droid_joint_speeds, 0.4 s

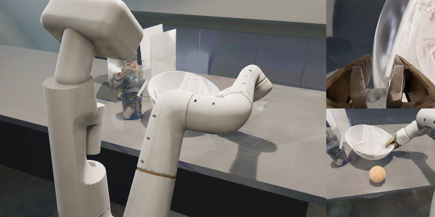R joints 6 34 -1 59 45 75 -178, 661 -76 48, 14 69 -71, -1 71 70, 19. Camera -541 -582 645, 78 47 -40, 52 -86 0

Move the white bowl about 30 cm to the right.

[-0.07, -0.10, -0.13, -0.13, 0.02, 0.20, 0.17, 1.00]
